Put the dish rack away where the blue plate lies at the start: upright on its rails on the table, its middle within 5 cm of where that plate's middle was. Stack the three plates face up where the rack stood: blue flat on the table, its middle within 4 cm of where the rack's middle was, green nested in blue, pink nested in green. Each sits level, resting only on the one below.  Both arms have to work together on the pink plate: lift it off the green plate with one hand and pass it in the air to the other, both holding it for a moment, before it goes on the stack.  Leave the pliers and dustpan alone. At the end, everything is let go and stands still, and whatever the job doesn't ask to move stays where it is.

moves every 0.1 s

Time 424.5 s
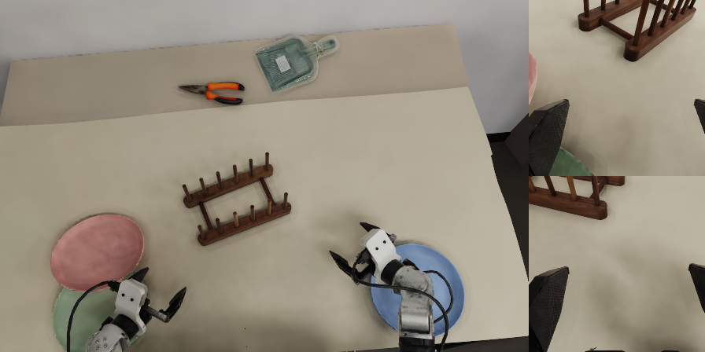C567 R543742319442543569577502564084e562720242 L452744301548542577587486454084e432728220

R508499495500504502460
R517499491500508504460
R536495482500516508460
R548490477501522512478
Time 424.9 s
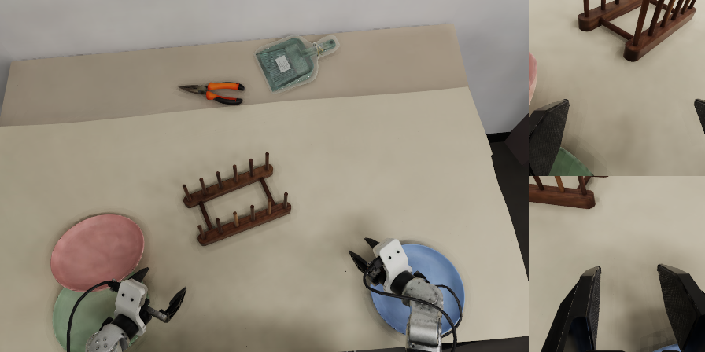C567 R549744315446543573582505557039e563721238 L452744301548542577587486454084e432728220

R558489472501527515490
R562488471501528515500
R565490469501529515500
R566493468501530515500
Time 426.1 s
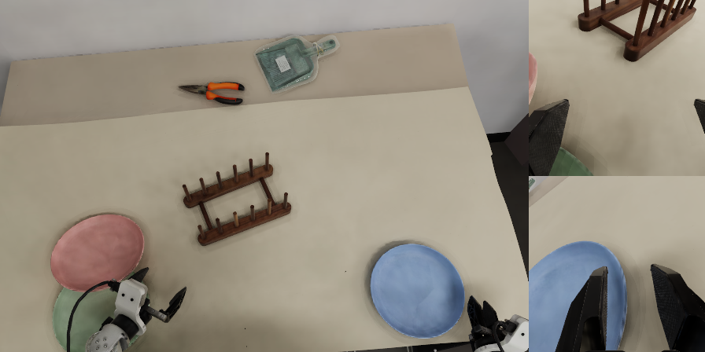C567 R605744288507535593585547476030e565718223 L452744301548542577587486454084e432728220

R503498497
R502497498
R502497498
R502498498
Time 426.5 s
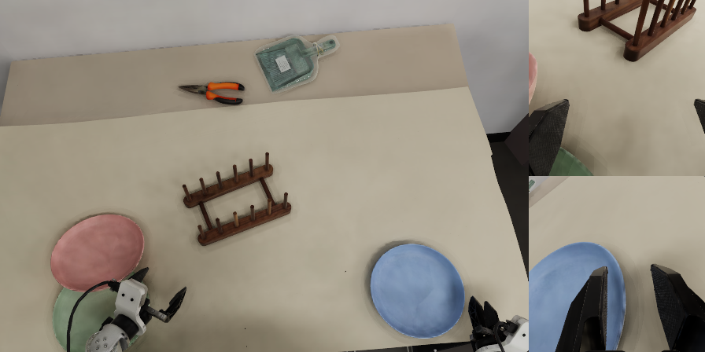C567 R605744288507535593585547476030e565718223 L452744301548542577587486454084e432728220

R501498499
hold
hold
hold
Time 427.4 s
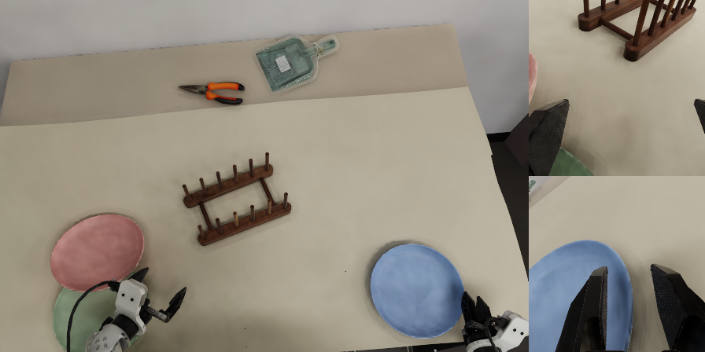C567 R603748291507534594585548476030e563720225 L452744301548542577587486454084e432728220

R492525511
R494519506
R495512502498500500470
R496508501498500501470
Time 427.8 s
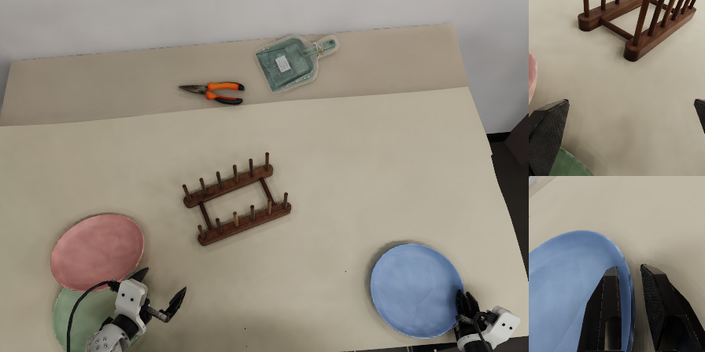C567 R602752293508534594585547475010e562722227 L452744301548542577587486454084e432728220

R496506501499500501485
R496505501
R496505501
R496505502
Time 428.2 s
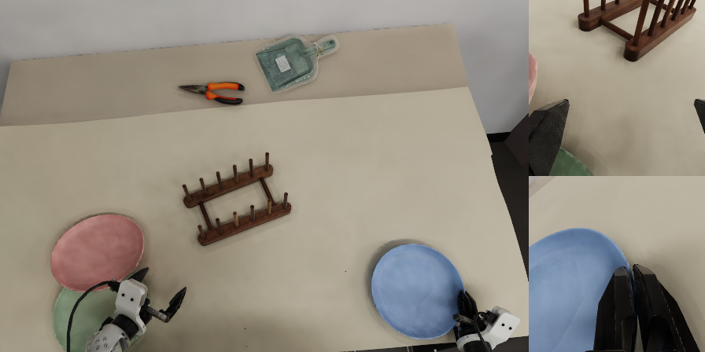C567 R602752294508534594585547475005e562722227 L452744301548542577587486454084e432728220

R496505501
R497504500
R498504500
R498504500
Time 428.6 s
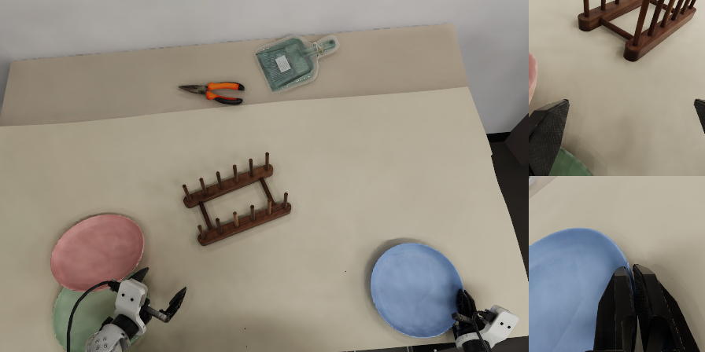C567 R601752294508534594585547476005e562722227 L452744301548542577587486454084e432728220

R498503499
R499503499
R499503499
R499503498
R499502499
R499493499
R499483499
R489464504501498500496
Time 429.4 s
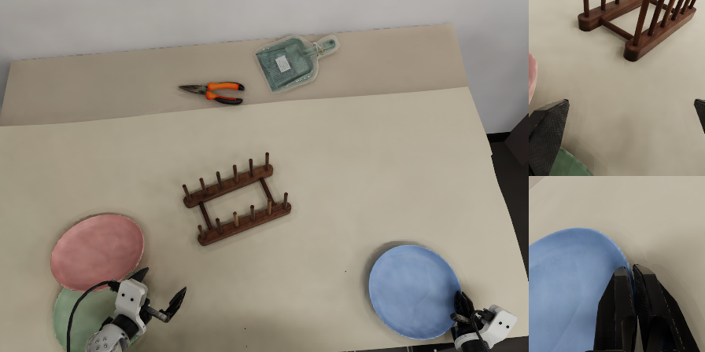C567 R600752293507539592584547473005e561722226 L452744301548542577587486454084e432728220

R481446511505497498496
R461445522508493496496
R446456527509491496496
R437465528510490496496 L502493504500501499460
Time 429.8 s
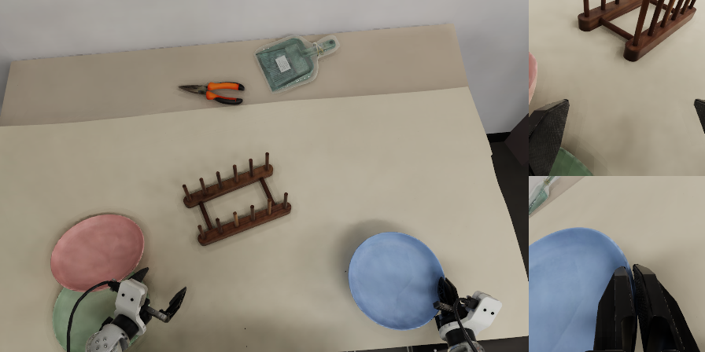C567 R585739299502534594586547481005e558725223 L452744302548542577587486453077e432728221

R435467529510490496496 L504486507500501499460
R433469530509489496496 L509470515499502497460
R433471530509489495496 L513457521499503495478
R433473528509489496496 L516450525498504494490
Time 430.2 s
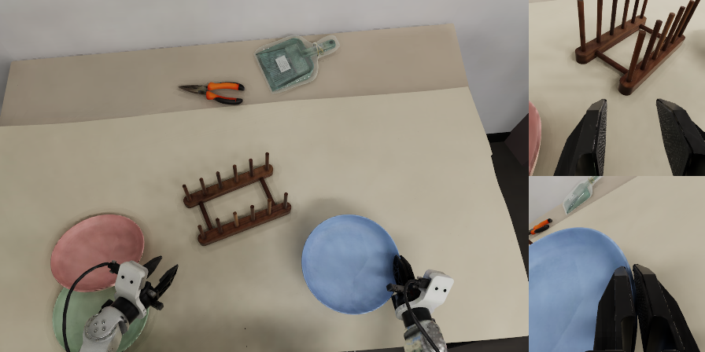C567 R562732308492526596589546495005e550730227 L456732309552539576585484450030e430727231

R432474528509489496496 L517451526496505494500
R432475528508489496496 L518453528495505494500
R432476527508490496496 L518458530494505493500
R432477527508490496496 L518466530494505493500
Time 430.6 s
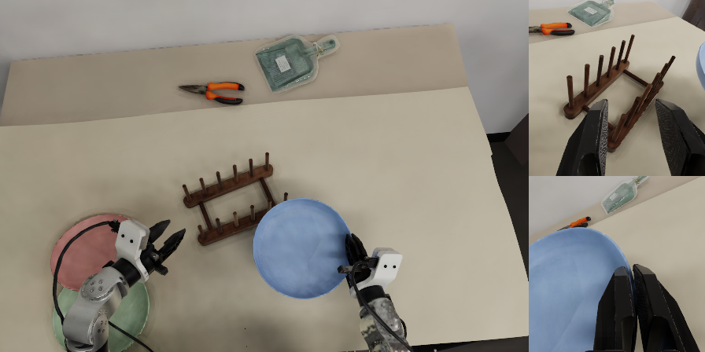C567 R538725317481520596590543509005e543733235 L462712321559535573581478445029e431721252

R432476527509490496496 L518472530494505494500
R436476525509490497496 L514483523495504495500
R440478523508491497496 L511489516496503496500
R454484517506493498496 L505495508498502498500
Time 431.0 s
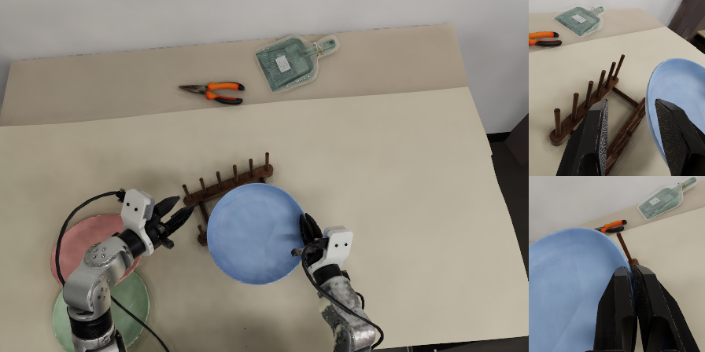C567 R517720325471514595589539522005e536733244 L467706328564535568577470443029e433714262

R466486512505495499496 L503494505e497492503
R482489507504497500496 L501496502
R490489504504498500496 L502494501
R494490502504499500496 L502495500
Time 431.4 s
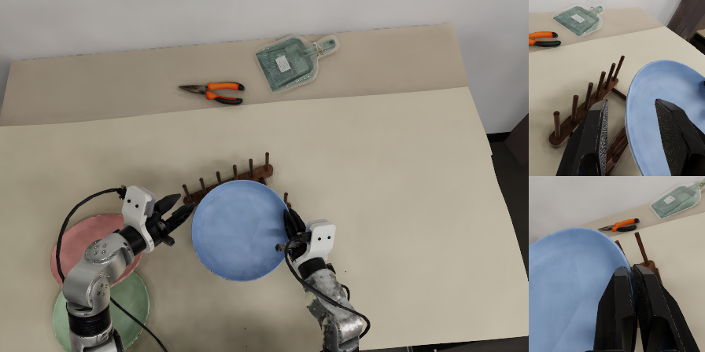C567 R511720327468514594589538524005e534733246 L467706329564535568577470443029e433713263

R495489502504499500496 L501495501
R496489502504499501496 L501495500
R496489501504499501496 L500496500
R497491501503499501496
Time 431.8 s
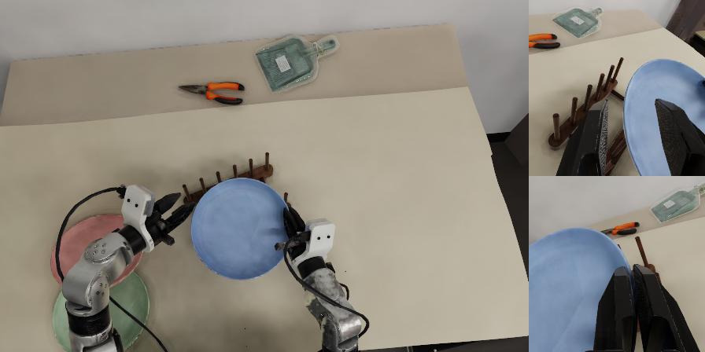C567 R511718327469512594589538525005e534733247 L467705329565534568576470443029e433712263

R497494500
R498495500
R499497499
hold
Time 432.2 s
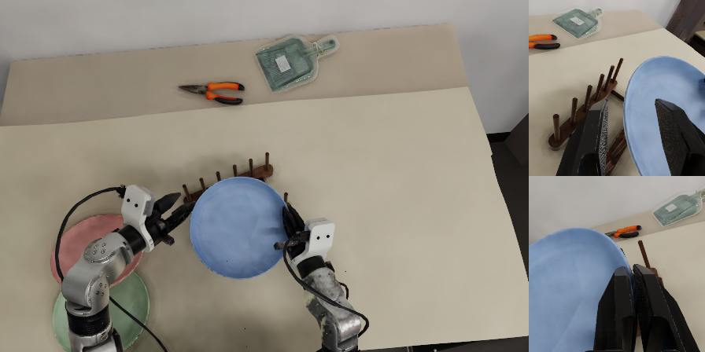C567 R511717327468511594589537526005e534733247 L467705329565534568576470443029e433712263

hold
hold
hold
L506509504
L511517508
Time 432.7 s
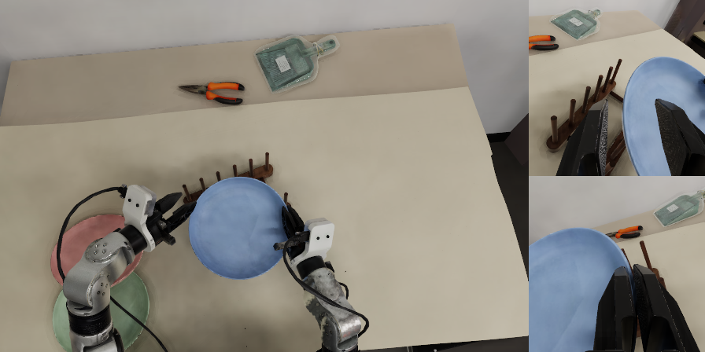C567 R511717327468510594589538526005e534733247 L468706330565533568576470442029e433713263

L515526512
L516530512
L512523509
L507515505
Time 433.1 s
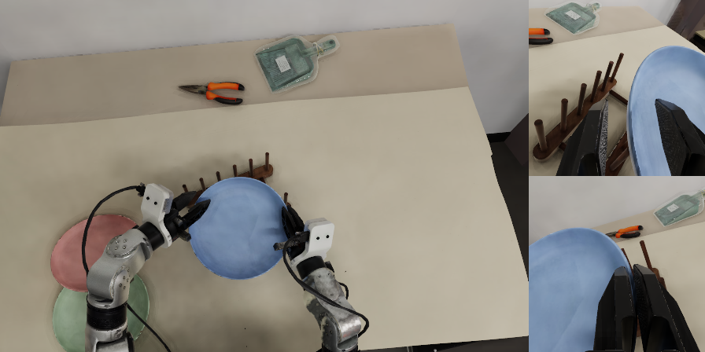C567 R510717327468510594589538526005e534733247 L473714333565534568576470442029e436716263

L503508502500500501471
L502505501500500500471
L501504500500500500485
L502503499
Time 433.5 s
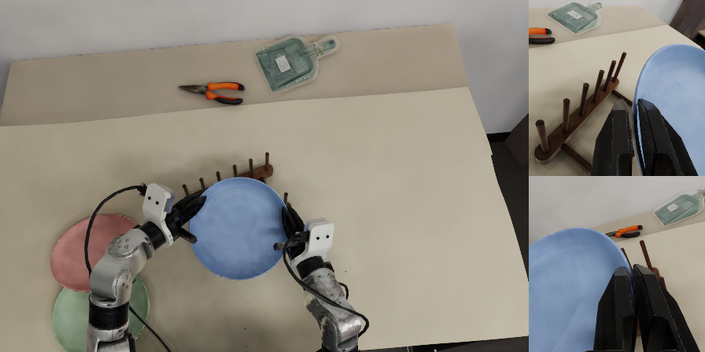C567 R510717327468511594589538526005e534733247 L473715334565534569576470443004e437716263

L502503499
L503503499
L502502499
L502502499
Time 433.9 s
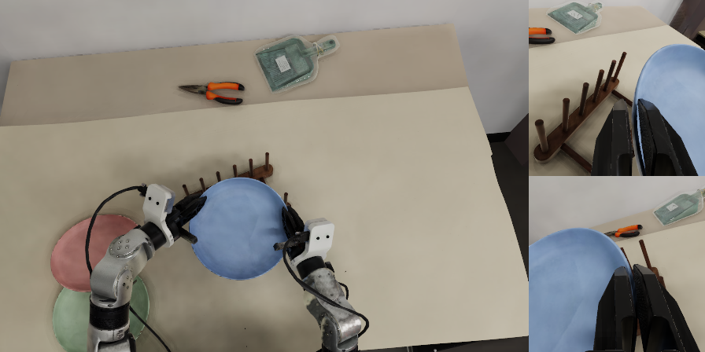C567 R511717327468511594589538526005e534733247 L473715334564533569576470443004e437717262

L502501499
L502502499
L502501499
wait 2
R500499500501500500525
R500499500501500500525
R501501499499500499517
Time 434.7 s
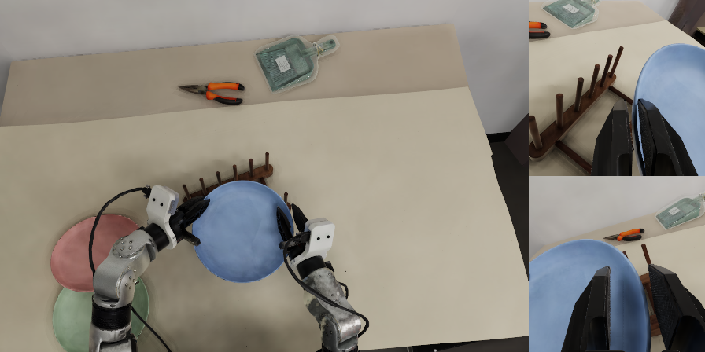C567 R510716327467509594588538527027e534733247 L474717333565535567576470442004e437717262

R502502499 L496495503
R506496494 L497495502
R511490489 L497496502
R504495488497499493500 L489497500501498500496
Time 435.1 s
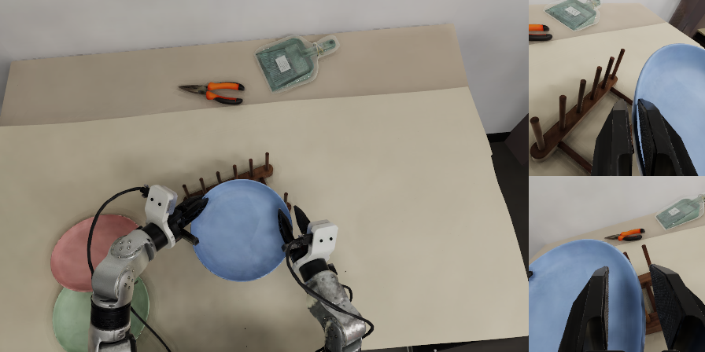C567 R511713325467510594589537527028e534732248 L473716333565534568576470443004e436717262

R497504491494497487500 L482498498500497500496
R483521498490495478500 L464500494499495499496
R472535502487493472500 L451501491498494498496
R470546509487493471500 L439501490498492497496
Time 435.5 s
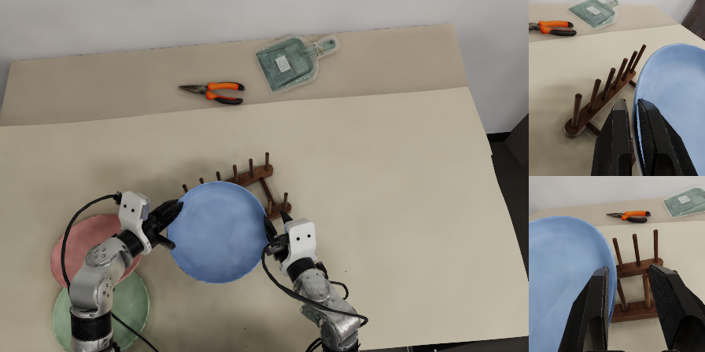C567 R505716323463522590592521533028e535730253 L462716332561535572580469448004e432717258

R474552513488495472500 L437499489499492496496
R488547516491500481500 L434497490500491496496
R496536516495501491500 L434496490500491496495
R502518511499502497500 L438499491499492497496
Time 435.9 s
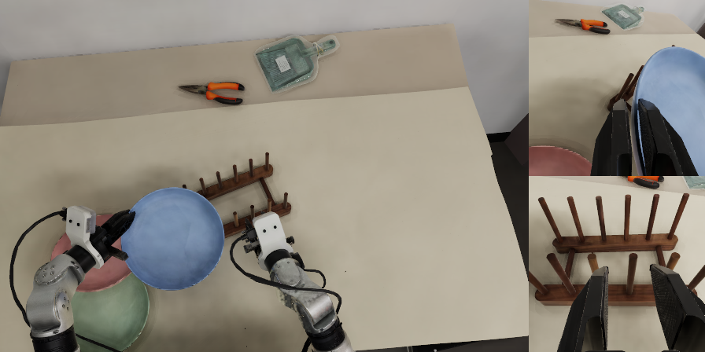C567 R496731327464539585593504537028e534728257 L439716327554534577583466456004e423713250

R504508507 L441500492499492498496
R505502503 L455501494499493499496
R506502503 L467503495498494499496
R506502502 L482503496499497499496
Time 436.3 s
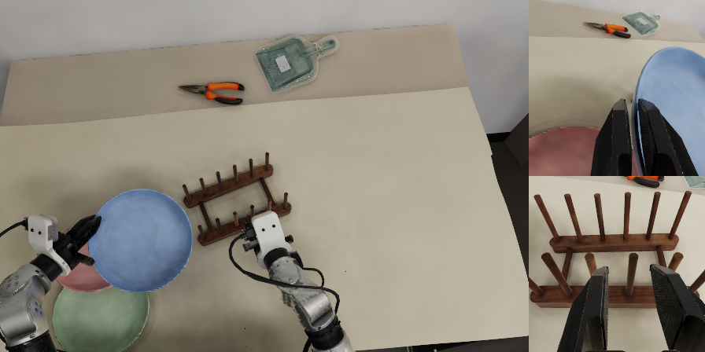C567 R496732328465539585593503537028e534728257 L423716324549533581585463463004e419709247

R506502502 L489503497
R505501502 L495502498
R504501501 L495502498
R503501501 L495502498
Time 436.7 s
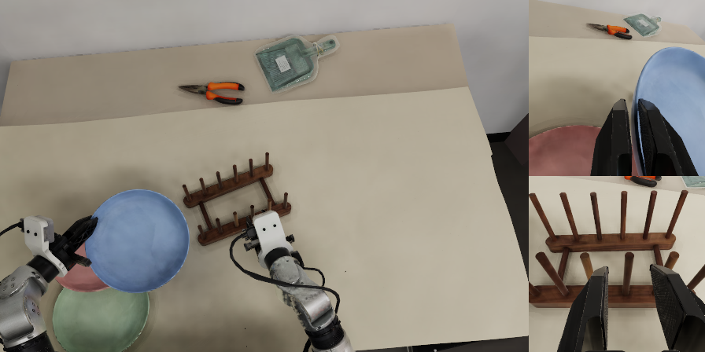C567 R497732329466540585593502536028e534728257 L422716324549532581585463463004e419709247

R502500501 L496502498
L497502499
L498501500
hold
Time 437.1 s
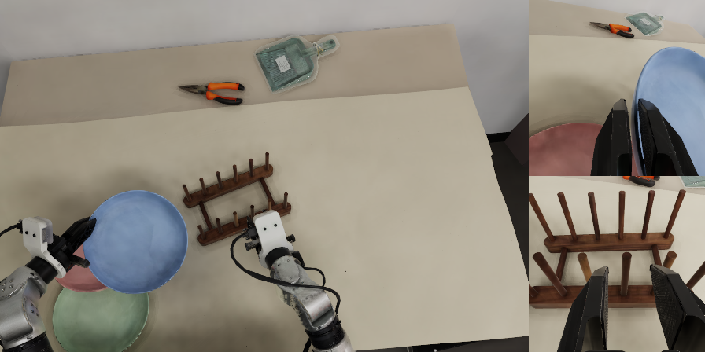C567 R497733329466540585593502536028e534728257 L421716324548533581586463464004e419709247

hold
hold
hold
R498507506
R497514511
